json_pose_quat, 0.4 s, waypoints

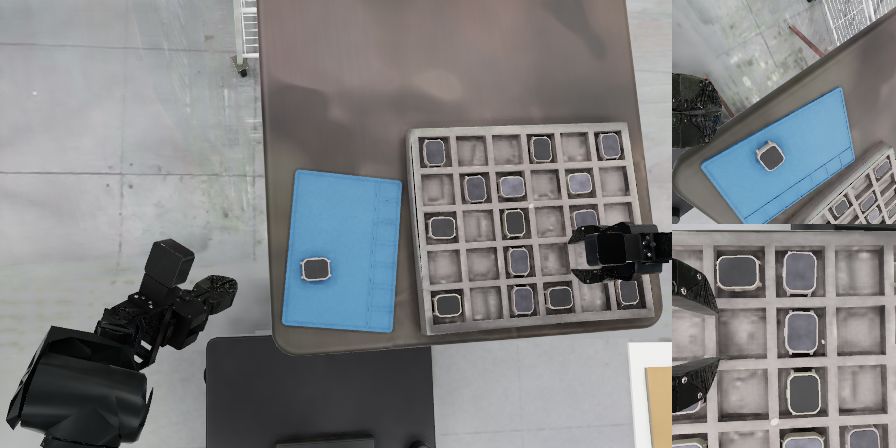R 333 -390 -107, 0 14 -99, 100 4 0, 44. L 294 228 -84, 28 -51 -81, -56 -77 30, 0. Camera 281 190 843, 12 -15 -98, -2 -99 14
{"right": {"position": [0.333, -0.390, -0.107], "rotation": [0.051, -0.692, -0.718, -0.050], "gripper": 0.044}, "left": {"position": [0.294, 0.228, -0.084], "rotation": [0.222, 0.917, -0.254, 0.212], "gripper": 0.000}}

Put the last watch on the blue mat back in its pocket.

{"right": {"position": [0.327, -0.216, -0.105], "rotation": [0.061, -0.688, -0.720, -0.061], "gripper": 0.043}}
